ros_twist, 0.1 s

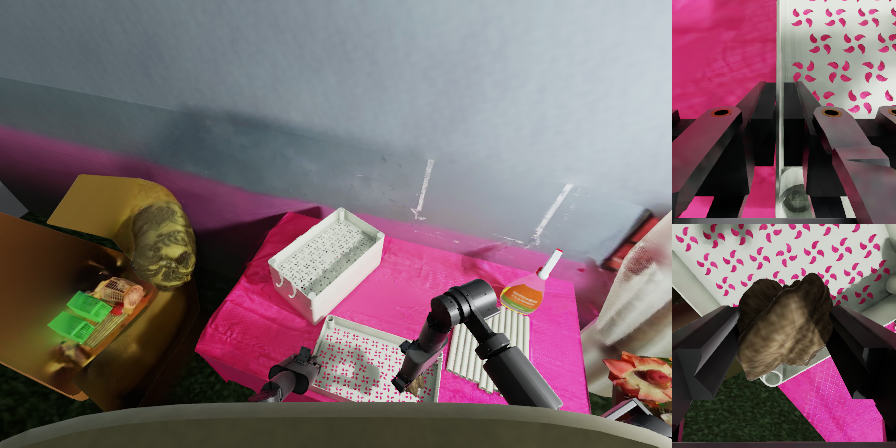R 400 -190 123, 0 1 -100, 59 -81 -1, 51. L 479 72 41, 54 -19 -82, -33 -94 0, 4. Base. Camera 118 1 977, 70 0 -72, 0 -100 0

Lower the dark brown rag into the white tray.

right_twist: {linear: {x: -0.004, y: -0.005, z: -0.059}, angular: {x: 0.00, y: 0.00, z: 0.00}}
right_gripper: {position: 0.046}
left_twist: {linear: {x: 0.000, y: 0.000, z: 0.000}, angular: {x: 0.00, y: 0.00, z: 0.00}}
left_gripper: {position: 0.000}
cmd_vel: {linear: {x: 0.000, y: 0.000}, angular: {z: 0.00}}
